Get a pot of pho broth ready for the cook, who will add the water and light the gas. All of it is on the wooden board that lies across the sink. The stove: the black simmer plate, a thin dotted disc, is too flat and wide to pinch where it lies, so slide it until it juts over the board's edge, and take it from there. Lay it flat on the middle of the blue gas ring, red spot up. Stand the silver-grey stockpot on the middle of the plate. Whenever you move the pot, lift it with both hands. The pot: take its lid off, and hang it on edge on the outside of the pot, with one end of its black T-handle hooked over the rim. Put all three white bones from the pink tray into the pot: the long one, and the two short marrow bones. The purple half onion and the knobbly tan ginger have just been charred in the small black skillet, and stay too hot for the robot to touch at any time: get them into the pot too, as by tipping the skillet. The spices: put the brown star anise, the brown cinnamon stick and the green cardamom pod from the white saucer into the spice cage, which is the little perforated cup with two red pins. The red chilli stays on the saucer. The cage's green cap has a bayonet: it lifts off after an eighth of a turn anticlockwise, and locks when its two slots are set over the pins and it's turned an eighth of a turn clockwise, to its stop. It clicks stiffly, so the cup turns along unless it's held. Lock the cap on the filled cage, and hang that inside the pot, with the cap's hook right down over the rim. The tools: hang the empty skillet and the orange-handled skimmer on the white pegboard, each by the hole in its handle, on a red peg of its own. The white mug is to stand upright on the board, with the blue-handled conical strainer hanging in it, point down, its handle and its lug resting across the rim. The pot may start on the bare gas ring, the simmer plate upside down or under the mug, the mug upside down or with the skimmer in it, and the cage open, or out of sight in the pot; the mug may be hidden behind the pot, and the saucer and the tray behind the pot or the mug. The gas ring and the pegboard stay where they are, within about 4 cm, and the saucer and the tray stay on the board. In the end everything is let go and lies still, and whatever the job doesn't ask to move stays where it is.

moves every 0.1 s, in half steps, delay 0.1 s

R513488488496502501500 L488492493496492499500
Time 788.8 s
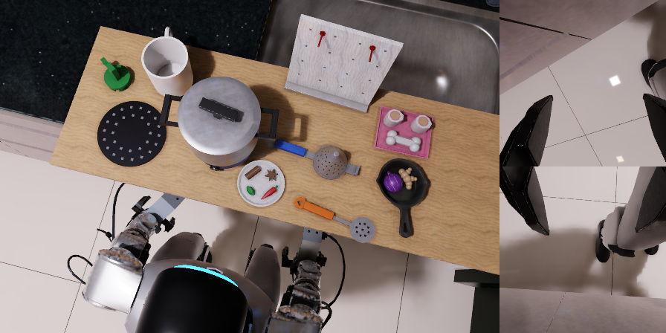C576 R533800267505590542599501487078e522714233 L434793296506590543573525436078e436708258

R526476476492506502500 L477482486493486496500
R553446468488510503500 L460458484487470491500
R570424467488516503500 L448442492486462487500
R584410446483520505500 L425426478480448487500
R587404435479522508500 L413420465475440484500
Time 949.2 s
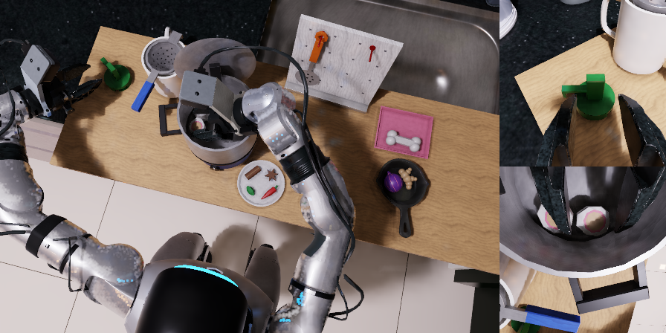C576 R470680316424564508510500599039e525655274 L421687345570536562566499425036e409658276

R498496501
R498496499
R498496499
R498496499
R498496501
R498496501
R498496501
R498496501
R498496501
R498496499
R498496499
R498496499
R498496499
R498496499
R498496499
R498496499
R498496499
R498496499
R498496499
R498496499
R498496499
R498496501
R498496501
R512476499
R526454497
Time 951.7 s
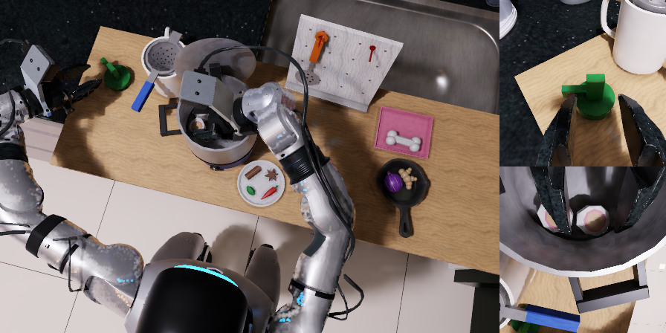C576 R471679316424564508510500600039e526654273 L421687345570536562566499425036e409658276

R536440496499504502500
R541438497499506502500
R555440497502522506500
R572438498505538509500
R602448493504558513515
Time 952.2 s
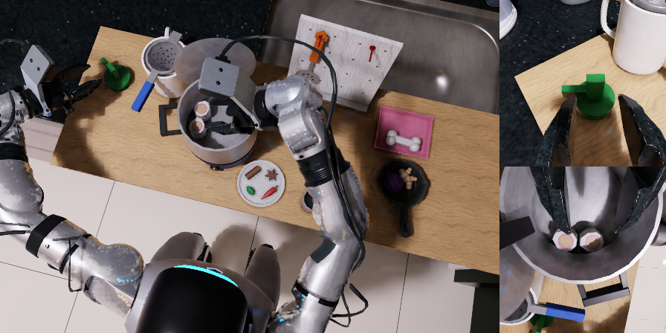C576 R484666317424562520523498597039e532649268 L421687345570536562566499425036e409658276

R611464487501564512515
R632488489496574509517
R635508490489574505509
R637526490484574501512
R639536491481574499508
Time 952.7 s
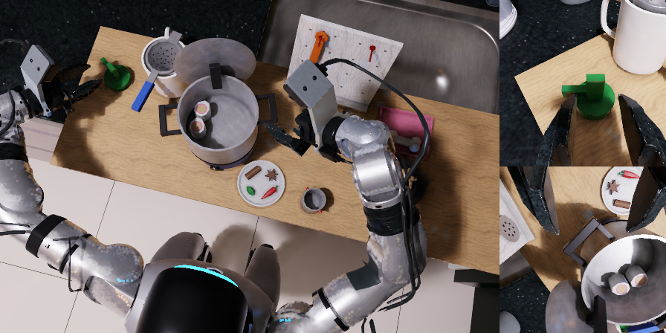C576 R511663316441559555568500573063e548649256 L421687345570536562566499425036e409658276

R638548489478574496511
R638552487476572497507
R635560484474572495506
R637566483472572496500
R630570481470568498500
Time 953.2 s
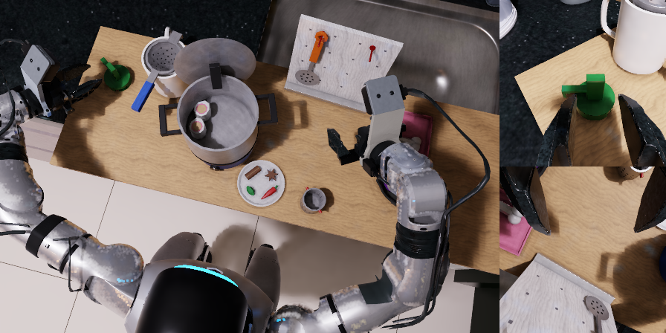C576 R543674313481572567597503524076e554653249 L421687345570536562566499425036e409658276

R628572482470566498500
R612574484472558498500e495500510
R598576486472550498500e491498519
R573562493480538497500
R553556497484528501500
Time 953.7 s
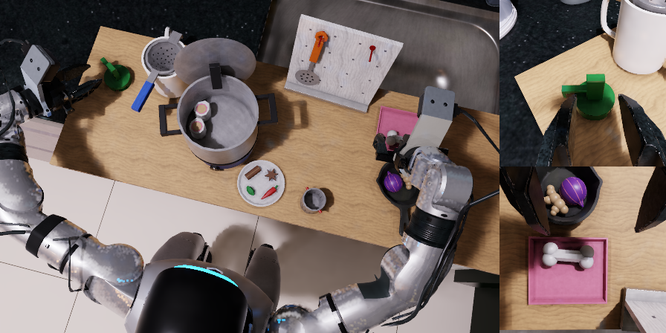C576 R568690310511585551597501477077e553654251 L421687345570536562566499425036e409658276

R531532499491516498500
R516518499496508499500
R508506498
R503506497
R501504498
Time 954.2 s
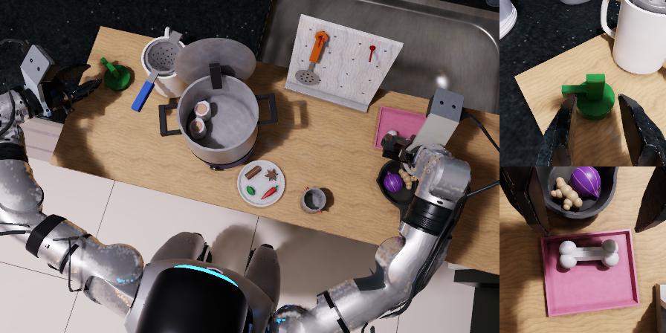C576 R572693310514587548596500471077e552655254 L421687345570536562566499425036e409658276

hold
hold
hold
hold
hold
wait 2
